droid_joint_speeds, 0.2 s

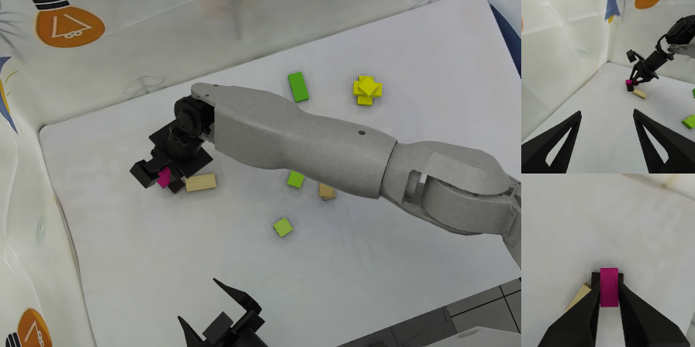R joints -48 5 68 47 12 -15 66, 561 273 41, -19 46 -87, 92 39 0, 26. L joints -49 13 -7 -136 17 13 -40, 310 286 171, 84 40 -37, 43 -90 0, 80. Camera 295 185 1251, 17 -6 -98, -35 -94 0

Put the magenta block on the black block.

[-0.05, 0.00, 0.07, -0.05, -0.11, 0.05, -0.04, 0.42, 0.00, 0.00, 0.00, 0.00, 0.00, 0.00, 0.00, 0.11]
